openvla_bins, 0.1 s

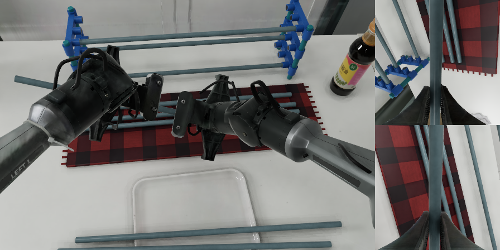R 28 -16 693, -33 -3 94, 18 -98 3, 12. L -160 -54 632, -26 -1 97, -19 98 -4, 12. Camera 717, 1 -54 -84

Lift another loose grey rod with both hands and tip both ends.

142 125 124 128 142 118 0 140 132 134 128 142 119 0
